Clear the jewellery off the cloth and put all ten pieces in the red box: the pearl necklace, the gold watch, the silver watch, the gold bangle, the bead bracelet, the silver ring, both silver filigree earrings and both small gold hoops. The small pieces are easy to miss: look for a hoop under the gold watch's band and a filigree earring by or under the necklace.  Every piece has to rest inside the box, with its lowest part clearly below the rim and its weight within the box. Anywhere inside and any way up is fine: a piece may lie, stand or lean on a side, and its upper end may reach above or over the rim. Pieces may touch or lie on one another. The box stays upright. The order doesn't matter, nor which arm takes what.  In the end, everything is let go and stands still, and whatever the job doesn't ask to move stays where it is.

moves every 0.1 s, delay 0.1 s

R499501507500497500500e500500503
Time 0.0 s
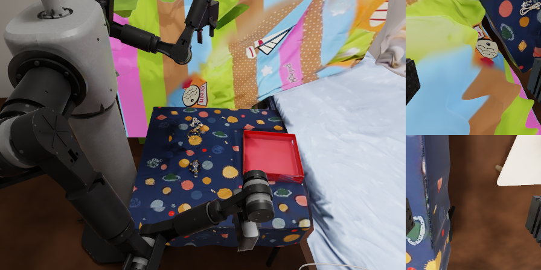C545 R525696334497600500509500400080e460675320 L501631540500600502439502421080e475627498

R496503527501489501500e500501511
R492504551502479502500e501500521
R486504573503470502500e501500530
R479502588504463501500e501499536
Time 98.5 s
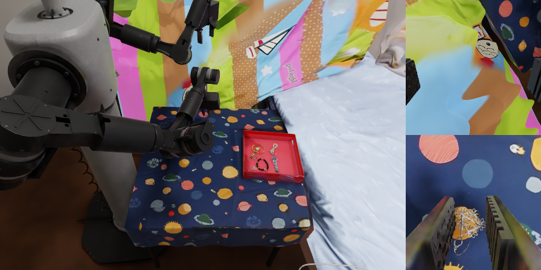C545 R506699485520594529596487476022e478639378 L501630540500600502439502421080e475627498

R537468476492502492500
R533471478497501496500
R520485486
R507495496e506493495
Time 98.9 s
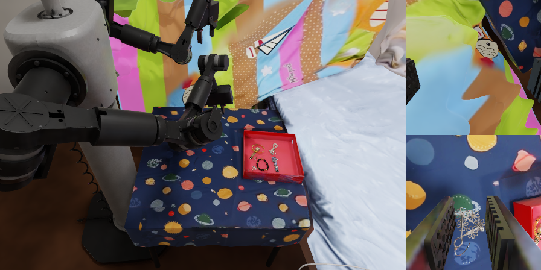C545 R520687474529594518594476475022e485629377 L501630540500600502439502421080e475627498

Re503496498
R502499500
hold
hold
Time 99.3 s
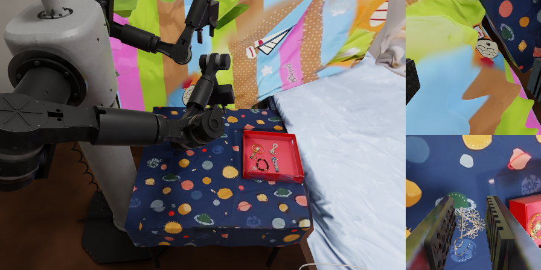C545 R520686474529594518594476475022e486628376 L501630540500600502439502421080e475627498

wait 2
R508503497e502501496
R529510487e505502489
R554520472500500501500e509504481
R573528455e512505474
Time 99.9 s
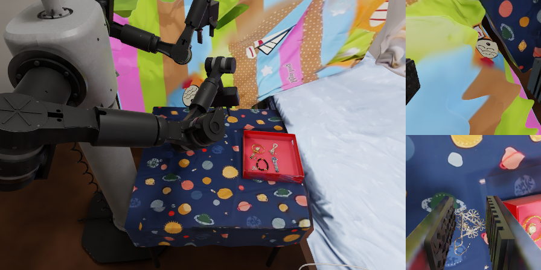C545 R529689471529594519594476476022e487628373 L501630540500600502439502421080e475627498

R582533441e513504470
R580534432e512503469
R571531430e510503471
R554525440e508502476
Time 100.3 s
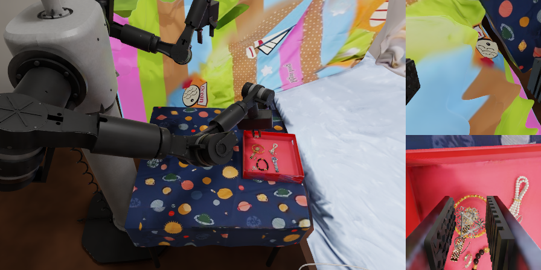C545 R562701447529594519594476477022e492630362 L501630540500600502439502421080e475627498

R531516461e505501484
R511506484e502501492
R502501496
hold
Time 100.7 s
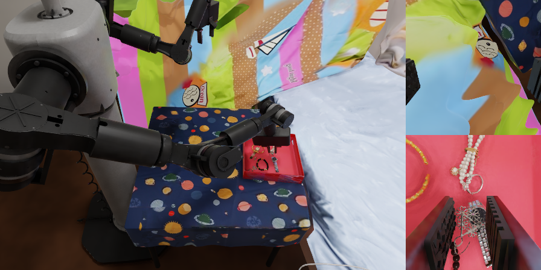C545 R574707433529594518594476475022e494630357 L501630540500600502439502421080e475627498

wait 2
R500506500
R500512500
R500509500
R499503500500500499514
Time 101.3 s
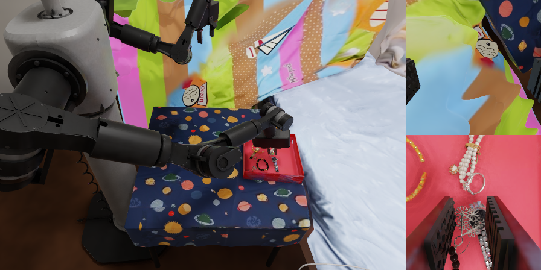C545 R574710432529594518594476475022e494630357 L501630540500600502439502421080e475627498

R500500500500500499512
hold
hold
hold
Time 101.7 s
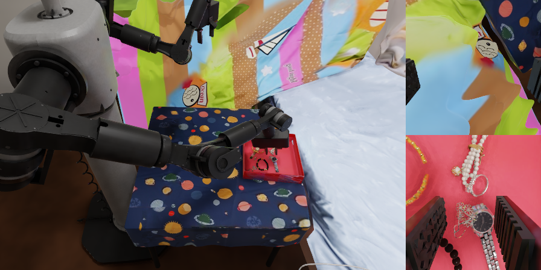C545 R573710433529594518594476475034e493631357 L501630540500600502439502421080e475627498

hold
R500491500
R500482500
R501466500
R501452500
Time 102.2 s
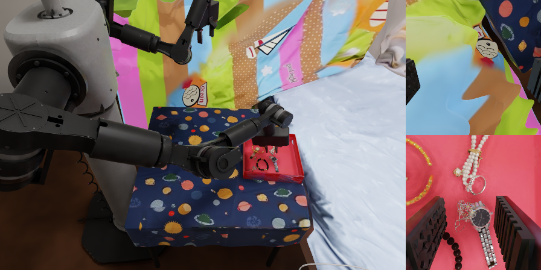C545 R573705433529594518594476475034e494629357 L501630540500600502439502421080e475627498

R499446497496500506540
R494446493491500513540
R493446496491500513529
R492450498491500513509
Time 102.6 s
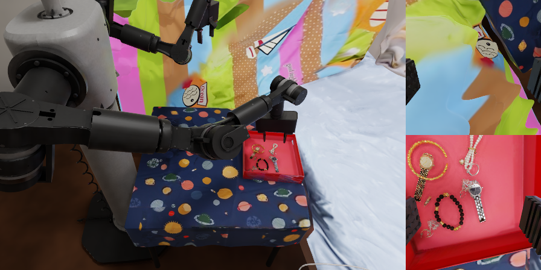C545 R570685429516598509596487477075e498614362 L501630540500600502439502421080e475627498

R496471501495501508500
R494485508e494477517
R497497504e500501500
R499501502
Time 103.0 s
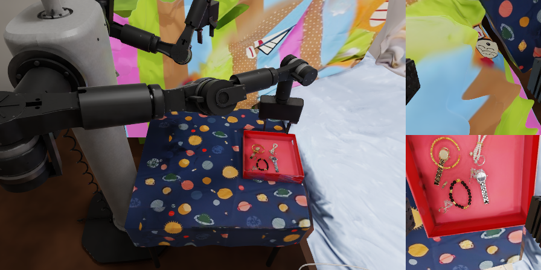C545 R569674429507600503597494477080e495594376 L501630540500600502439502421080e475627498

hold
hold
hold
hold
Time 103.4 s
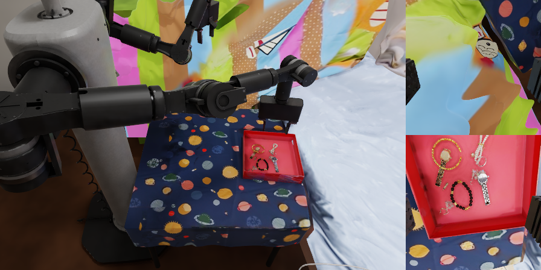C545 R569674430506600503597495477080e496594376 L501630540500600502439502421080e475627498

hold
hold
hold
hold
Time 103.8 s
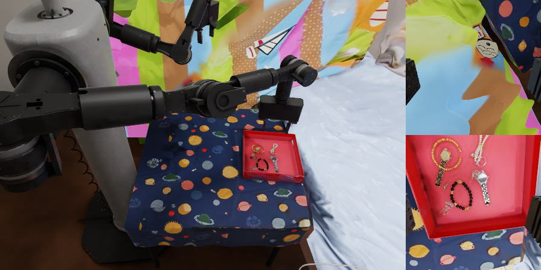C545 R569674430506600503597495477080e496594376 L501630540500600502439502421080e475627498

hold
hold
hold
hold
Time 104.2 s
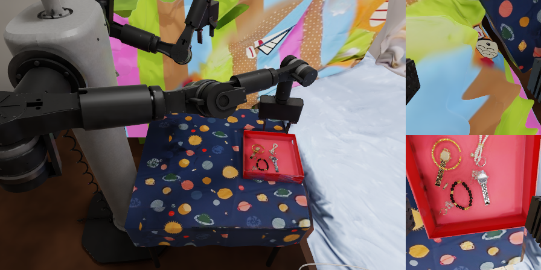C545 R569674430506600503597495477080e496594376 L501630540500600502439502421080e475627498

hold
hold
hold
hold
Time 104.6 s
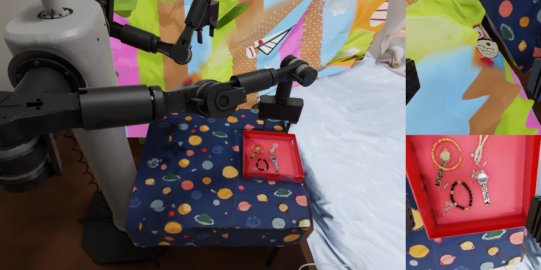C545 R569674430506600503597495477080e496594376 L501630540500600502439502421080e475627498

done
